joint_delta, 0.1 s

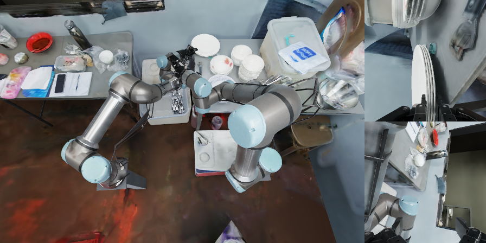R joints 117 -72 121 -205 -86 -272, 532 38 261, 78 47 -40, 34 21 92, 87. L joints 55 -12 51 -200 -109 -84, 838 -136 32, 55 -78 -30, -17 25 -95, 18. Camera -142 7 1076, 38 -1 -92, -6 -100 -1

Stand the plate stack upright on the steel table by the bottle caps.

R500500500500500500501 L500500500499500500514
